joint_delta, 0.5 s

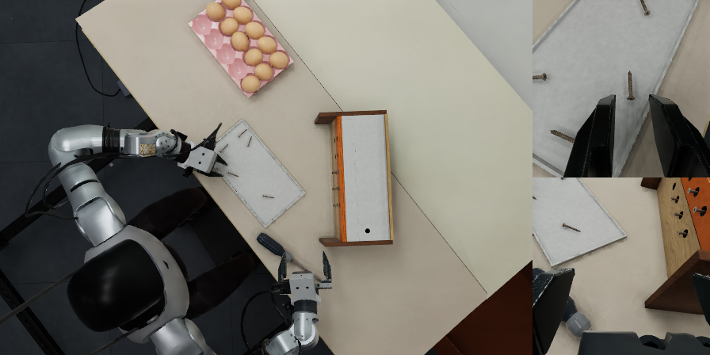R joints -7 -48 -10 -16 23 23 56, 282 -163 113, 50 71 -49, 85 -50 16, 82. L joints -2 73 -19 -27 -46 22 -23, 235 112 37, 44 -67 -59, -83 -56 2, 24. Camera 288 -3 1221, 2 3 -100, 83 -56 0

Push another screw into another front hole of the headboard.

L511504507500498503500501
